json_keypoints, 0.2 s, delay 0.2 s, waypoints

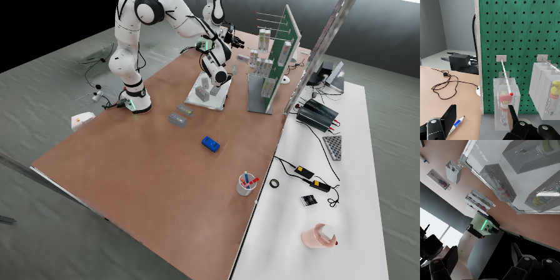R 359 -62 199, -47 79 -38, -57 -61 -55, 76. L 439 288 258, 91 31 -27, 32 -95 -2, 71. Camera 851 -1152 876, -24 55 -80, 88 47 6
{"right": {"points": [416.2, -157.1, 244.9, 386.9, -32.7, 225.8, 331.6, -91.1, 172.8]}, "left": {"points": [330.1, 250.4, 290.4, 454.1, 244.8, 257.2, 424.7, 331.3, 258.8]}}

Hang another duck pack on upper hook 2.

{"right": {"points": [413.4, -141.2, 234.7, 359.6, -26.3, 210.1, 333.7, -92.3, 145.4]}, "left": {"points": [300.3, 269.9, 327.3, 425.3, 266.2, 297.8, 395.0, 352.7, 301.0]}}
